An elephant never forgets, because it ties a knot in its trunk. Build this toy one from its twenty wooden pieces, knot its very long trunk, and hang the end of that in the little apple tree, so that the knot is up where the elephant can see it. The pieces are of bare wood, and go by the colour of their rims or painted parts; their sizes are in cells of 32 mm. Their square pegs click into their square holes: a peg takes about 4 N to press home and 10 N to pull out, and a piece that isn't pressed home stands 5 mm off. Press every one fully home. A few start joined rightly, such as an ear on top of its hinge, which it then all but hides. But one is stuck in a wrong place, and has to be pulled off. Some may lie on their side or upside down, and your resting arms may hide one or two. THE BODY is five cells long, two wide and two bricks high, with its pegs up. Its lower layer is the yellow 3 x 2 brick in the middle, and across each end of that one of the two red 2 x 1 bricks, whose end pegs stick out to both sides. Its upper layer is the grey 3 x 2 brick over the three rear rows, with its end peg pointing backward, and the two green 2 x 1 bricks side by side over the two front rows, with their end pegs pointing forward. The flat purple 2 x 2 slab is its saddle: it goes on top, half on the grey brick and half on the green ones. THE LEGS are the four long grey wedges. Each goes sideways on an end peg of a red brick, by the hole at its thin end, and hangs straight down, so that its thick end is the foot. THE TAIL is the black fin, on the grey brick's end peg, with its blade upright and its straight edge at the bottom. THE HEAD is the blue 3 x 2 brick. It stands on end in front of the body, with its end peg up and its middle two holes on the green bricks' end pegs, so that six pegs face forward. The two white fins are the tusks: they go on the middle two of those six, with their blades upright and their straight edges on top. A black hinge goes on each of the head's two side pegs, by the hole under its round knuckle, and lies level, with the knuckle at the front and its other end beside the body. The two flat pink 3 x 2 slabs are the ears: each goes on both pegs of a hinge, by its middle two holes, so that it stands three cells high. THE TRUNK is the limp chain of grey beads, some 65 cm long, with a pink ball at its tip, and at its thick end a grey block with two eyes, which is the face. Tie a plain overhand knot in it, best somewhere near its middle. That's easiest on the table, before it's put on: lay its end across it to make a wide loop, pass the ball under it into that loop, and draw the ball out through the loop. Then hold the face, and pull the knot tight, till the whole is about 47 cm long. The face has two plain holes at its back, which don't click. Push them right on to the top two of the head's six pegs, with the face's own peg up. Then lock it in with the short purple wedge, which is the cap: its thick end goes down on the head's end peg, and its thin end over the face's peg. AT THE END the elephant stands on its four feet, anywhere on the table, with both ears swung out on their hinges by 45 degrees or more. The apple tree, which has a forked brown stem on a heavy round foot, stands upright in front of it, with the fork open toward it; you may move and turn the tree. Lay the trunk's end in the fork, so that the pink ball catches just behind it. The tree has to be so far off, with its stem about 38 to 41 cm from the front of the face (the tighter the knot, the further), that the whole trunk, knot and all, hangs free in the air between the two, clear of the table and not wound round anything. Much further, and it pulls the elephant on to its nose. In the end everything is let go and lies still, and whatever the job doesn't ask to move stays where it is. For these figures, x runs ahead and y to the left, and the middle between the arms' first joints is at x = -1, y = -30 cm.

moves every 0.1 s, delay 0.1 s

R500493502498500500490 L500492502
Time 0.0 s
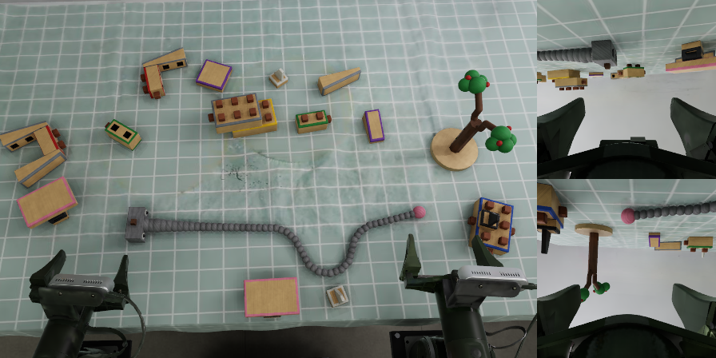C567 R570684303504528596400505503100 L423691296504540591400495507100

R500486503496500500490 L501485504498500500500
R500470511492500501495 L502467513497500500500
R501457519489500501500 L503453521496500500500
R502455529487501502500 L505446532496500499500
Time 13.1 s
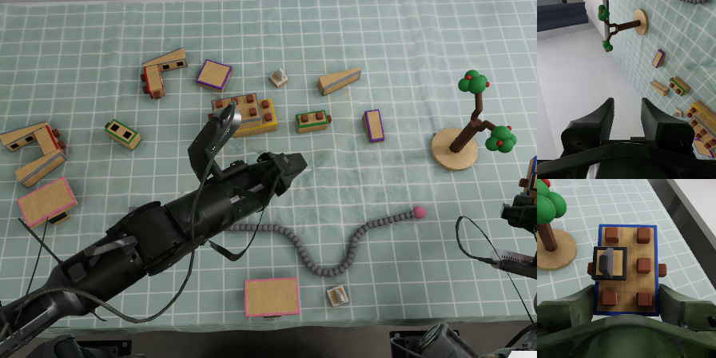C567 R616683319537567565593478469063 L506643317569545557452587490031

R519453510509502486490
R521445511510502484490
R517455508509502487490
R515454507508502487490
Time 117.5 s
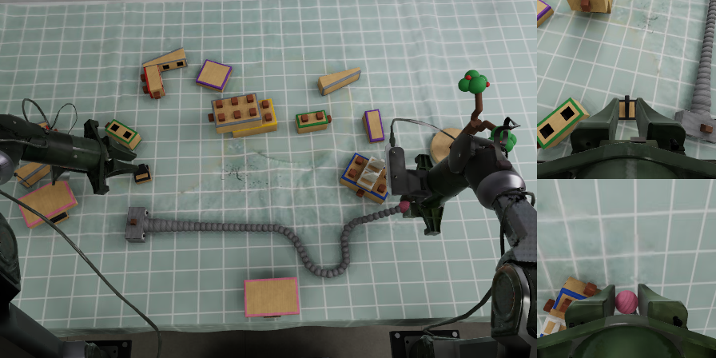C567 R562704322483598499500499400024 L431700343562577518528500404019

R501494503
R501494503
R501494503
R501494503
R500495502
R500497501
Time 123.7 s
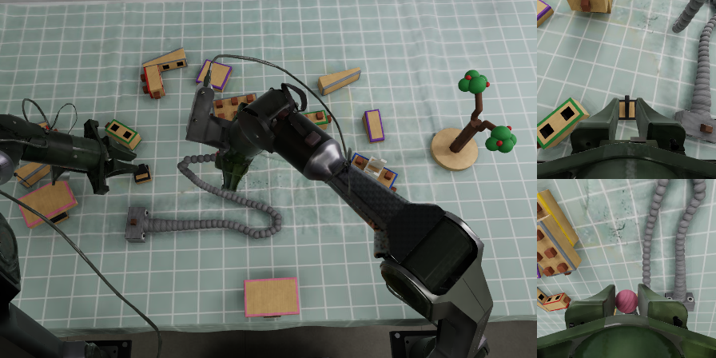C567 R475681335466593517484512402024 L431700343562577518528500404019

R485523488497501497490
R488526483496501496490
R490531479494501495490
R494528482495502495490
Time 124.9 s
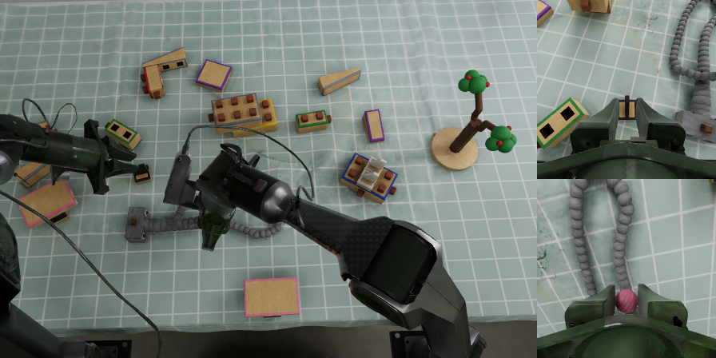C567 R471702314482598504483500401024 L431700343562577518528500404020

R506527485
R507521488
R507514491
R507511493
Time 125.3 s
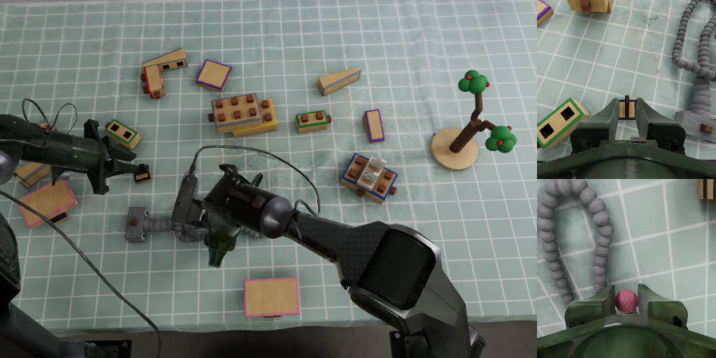C567 R474711309484599502482499402024 L431700343562577518528500404020

R504507496
R503505497
R504504497
R505504496
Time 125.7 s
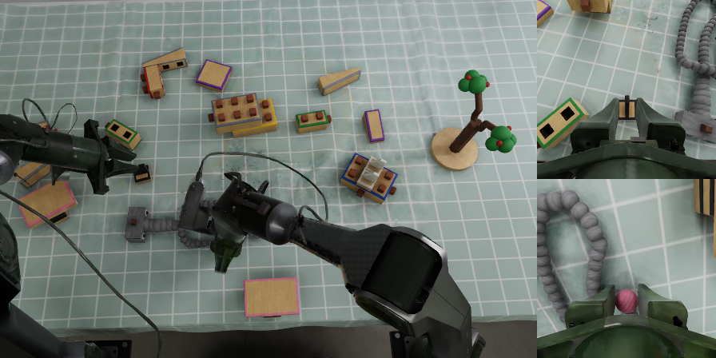C567 R476713307484599503482500402024 L431700343562577518528500404020

R506505496
R503503498
R503503498
R504502498
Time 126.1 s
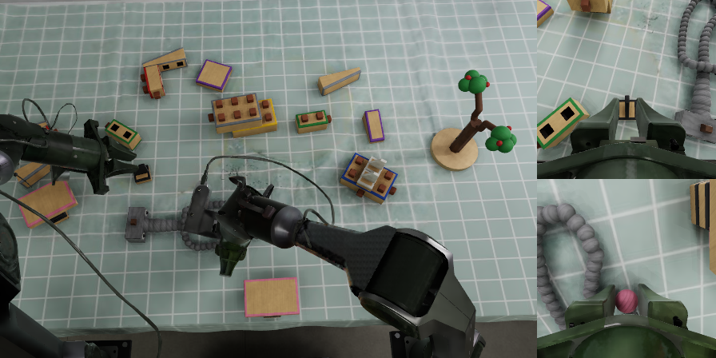C567 R478714306484599503482500402024 L431700343562577518528500404020

R503502498
R501502499
hold
hold
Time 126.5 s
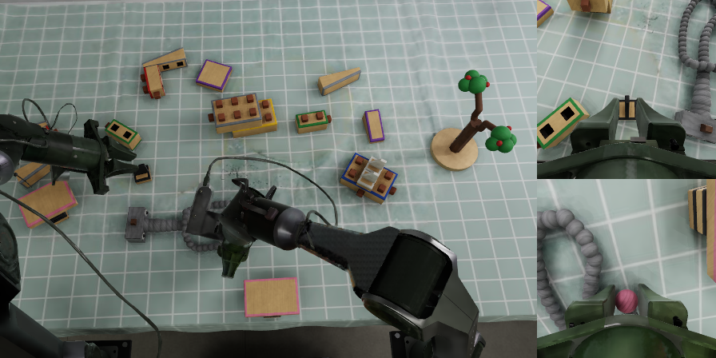C567 R479714306484599503482500402024 L431700343562577518528500404020

hold
hold
hold
hold
hold
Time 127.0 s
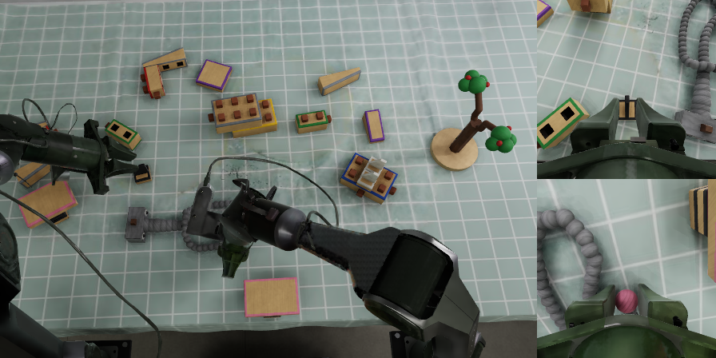C567 R479714306483598504482501402024 L431700343562577518528500404020

R500501500500500500514
R500501500500500500513
R500501500500500500509
hold
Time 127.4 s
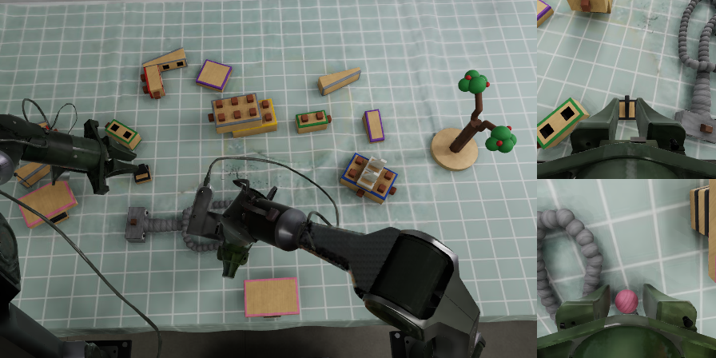C567 R479714306483598504482501402035 L431700343562577518528500404020

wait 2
R500500499
R500499499
R500492500
R501485500
R503474503499501499500
R504465507500502500500
R511469519500506500500
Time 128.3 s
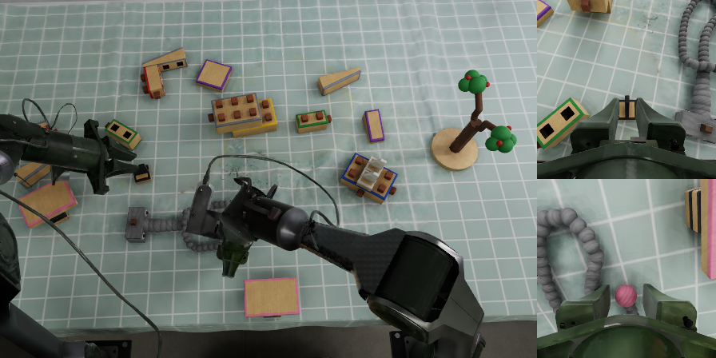C567 R479709306483598503482500402035 L431700343562577518528500404020

R519476530501510500500
R519485530501511500500
R522489531501511500500
R525491533501512500500
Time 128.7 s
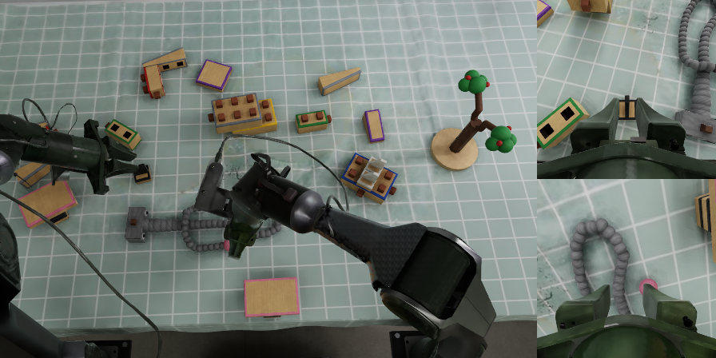C567 R484704314483598505473500404035 L431700343562577518528500404020

R528492536501513500500
R530492536501513501500
R531492535501513501500
R531491534501513500500
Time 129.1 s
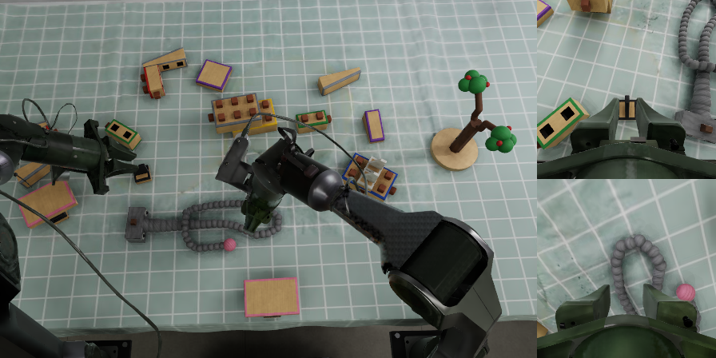C567 R492703324484598507461501408035 L431700343562577518528500404020

R521493523501509500500
R520493519501508500500
R520494518501507500500
R521494518501508500500
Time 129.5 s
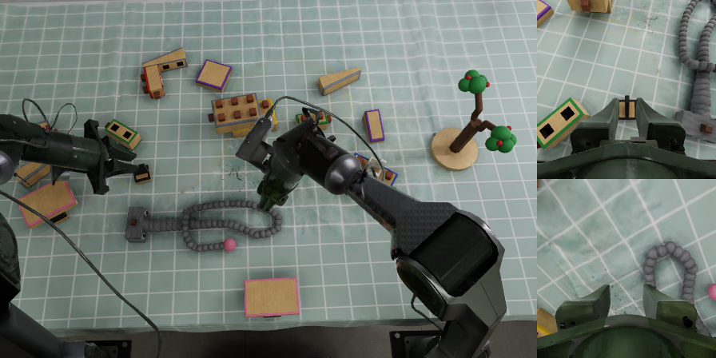C567 R500703332484598510451501413035 L431700343562577518528500404020

R519494516501507500500
R515494513501506500500
R512494511501505500500
R510494510501504500500
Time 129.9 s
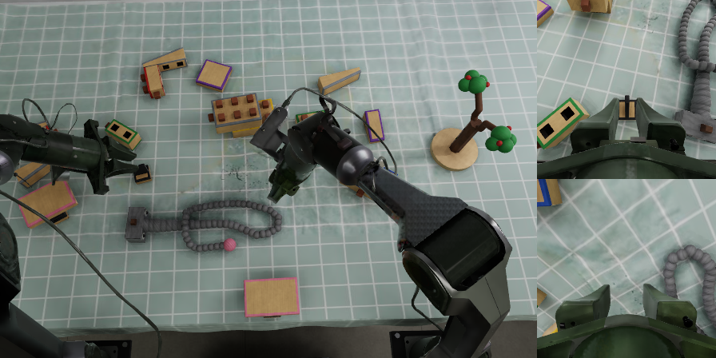C567 R505702336485598511446501416035 L431700343562577518528500404020

R510494509501504500500
R509494509501504500500
R509494509501504500500
R509493509501503500500
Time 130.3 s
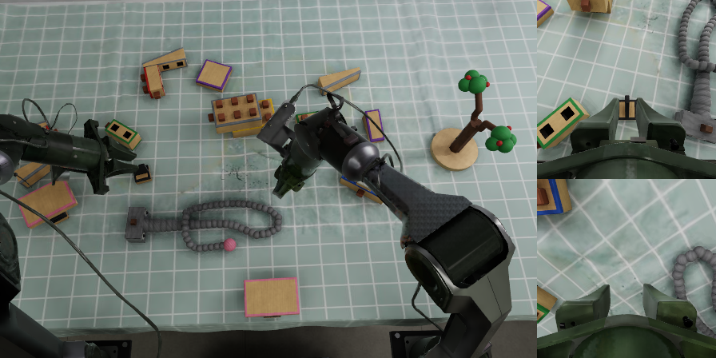C567 R508702338485598511443501418035 L431700343562577518528500404020

R507493507
R505494505
R503494504
R502494503
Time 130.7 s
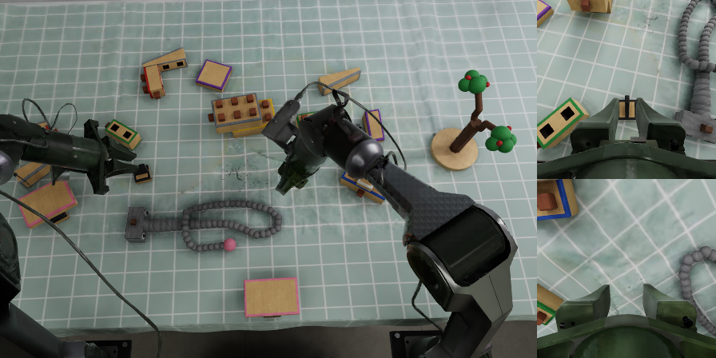C567 R509702339485598512442501419035 L431700343562577518528500404020

R502494503
R502494503
R502494503
R502494503
R502495503
R502497502
hold
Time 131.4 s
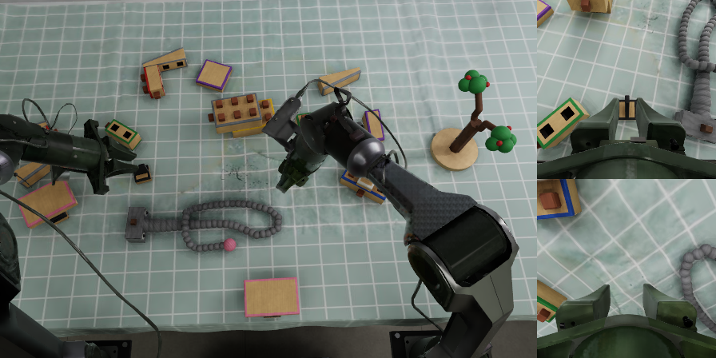C567 R509701340485598512442501419035 L431700343562577518528500404020

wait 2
R495501496500499500500
R490501491500497500500
R480503481500493500500
R472505472499489499500
R474506472499489499500
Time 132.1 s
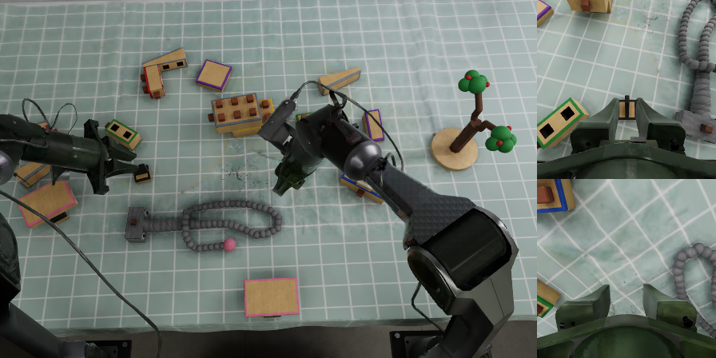C567 R505700336484598512446501416035 L431700343562577518528500404020

R475507471499489499500
R475507468499489499500
R476507469499489500500
R478507470500489500500
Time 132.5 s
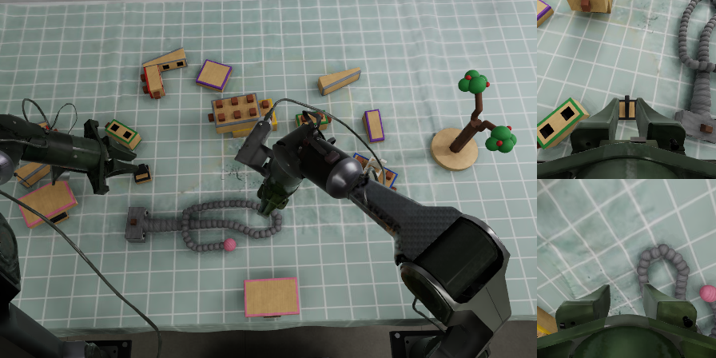C567 R498701327484598509456501410035 L431700343562577518528500404020

R481507474500491500500
R484506477500492500500
R487505481500493500500
R490504484500495500500
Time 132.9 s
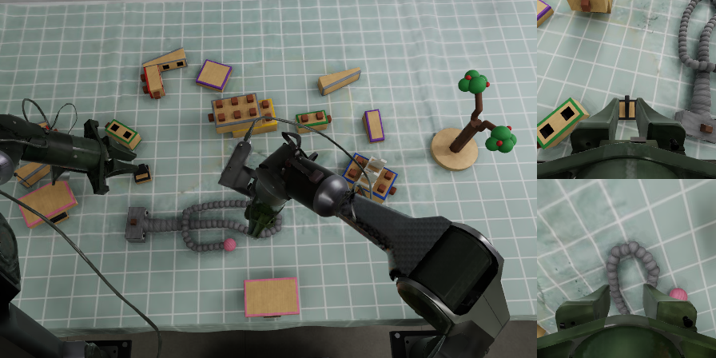C567 R492703319484598507465501407035 L431700343562577518528500404020

R493504487500496500500
R494504489500496500500
R495505490500497500500
R494505490500496500500
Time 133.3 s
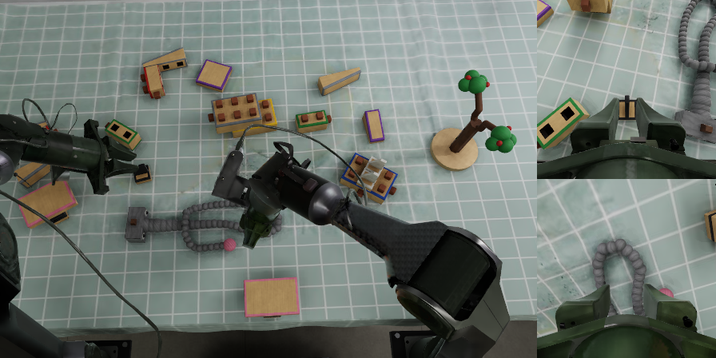C567 R490703316484599506469500405035 L431700343562577518528500404020

R494505490500496500500
R495504490500497500500
R497504493
R498504495
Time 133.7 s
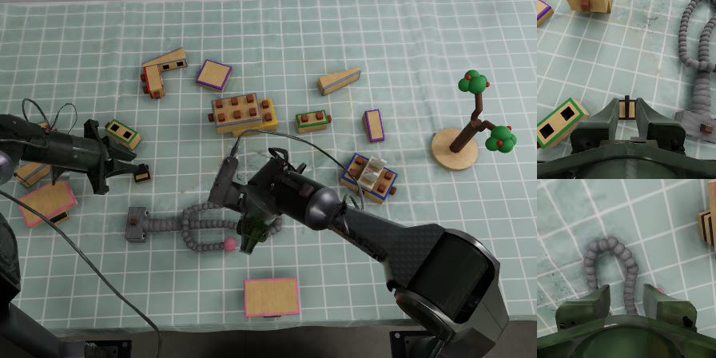C567 R489703314484599505471500404035 L431700343562577518528500404020

R499504497
R499504497
R499503497
R499504497
R499504497
R499504497
R499504497
R499504497
R499503497
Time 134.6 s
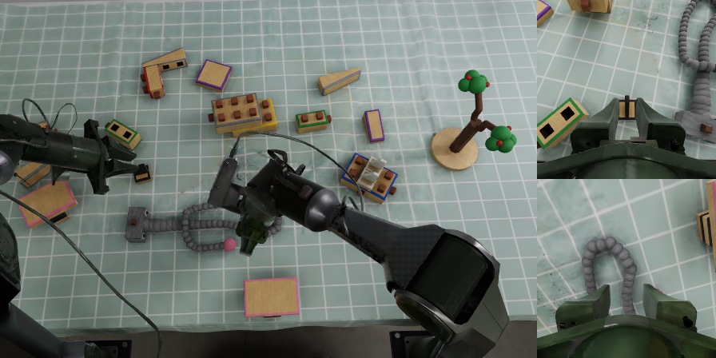C567 R489703313484599505471501404035 L431700343562577518528500404020

R499502498
hold
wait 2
R500505500
R500510500
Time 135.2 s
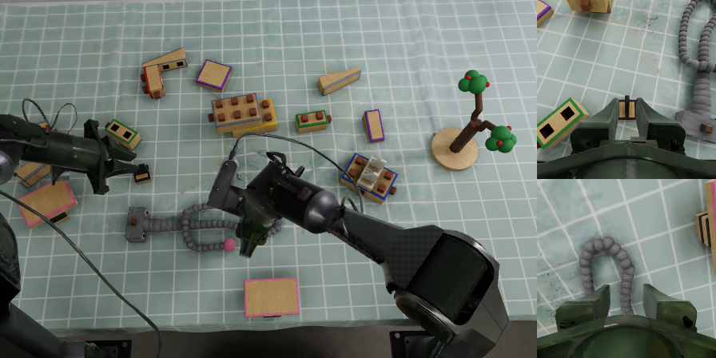C567 R488704313484598505472501404035 L431700343562577518528500404020

R500519500
R500528500
R500530499
R500528499
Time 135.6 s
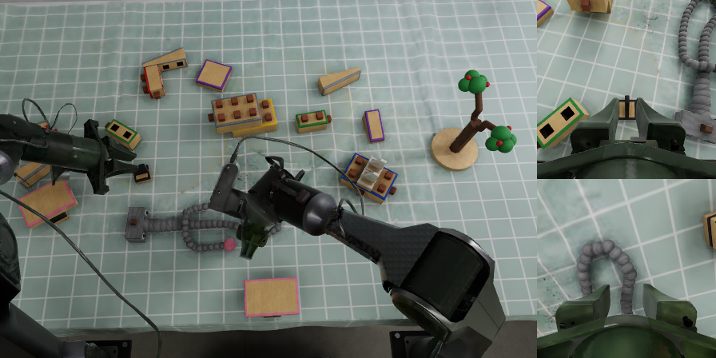C567 R488709313483598506472501404035 L431700343562577518528500404020

R500520499
R500514499
R500507498
R500503498
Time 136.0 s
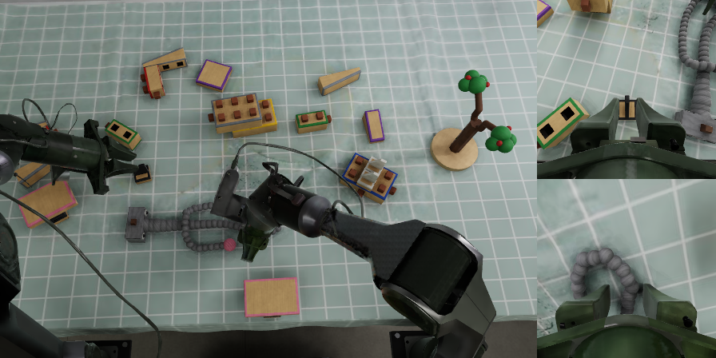C567 R489714313483598507472502404035 L431700343562577518528500404020

R500503498
R500503498
R500503498
R500503498
R500503498498500499465
R500503498498500499465
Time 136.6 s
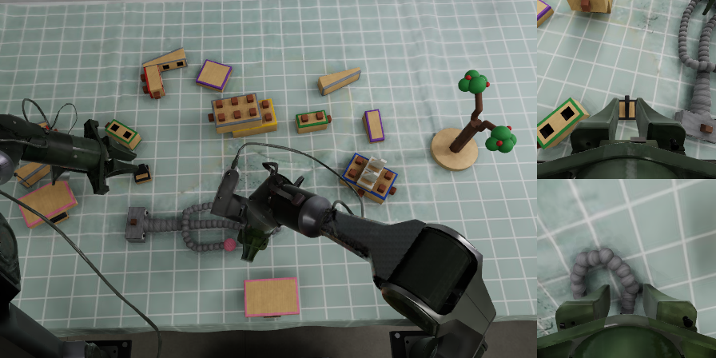C567 R489714313483598507472502404027 L431700343562577518528500404020

R500503498498500499481
R500502498498500499486
R500502498498500499486
R500503499499500499486
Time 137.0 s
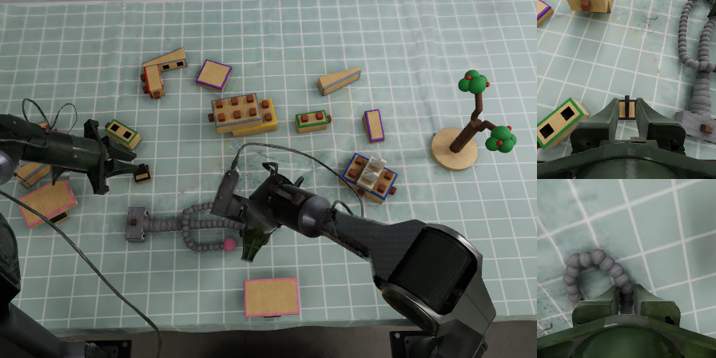C567 R489714313483598507472502404015 L431700343562577518528500404020

R500500499
R500497498499499500490
R500490497498497499490
R499482496499496499490
R497473494499492500490
R496468492500489500490
R494469487500484500490
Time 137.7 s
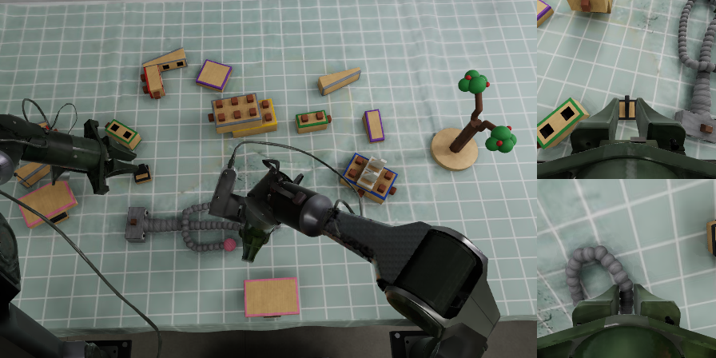C567 R488709312484599505478501402015 L431700343562577518528500404020

R492472483500481500490
R490480478499478500490
R489486476499477500490
R489496475499477501490
